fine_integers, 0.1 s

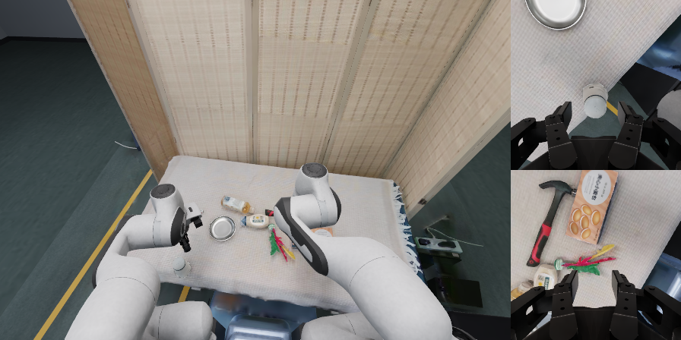R 369 -149 274, 3 0 -100, -95 -30 -3, 40. L 289 298 218, -7 4 -100, -83 -55 4, 55. Camera -59 -11 1091, 64 4 -76, 5 -100 -1
36863,-14910,27402,-25185,18500,-327,4011,28936,29839,21759,-27625,14838,1260,5487

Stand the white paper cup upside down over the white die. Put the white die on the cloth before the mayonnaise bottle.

38149,-11839,26316,-25955,17379,-339,4027,27877,31207,19300,-28589,12567,1670,5500
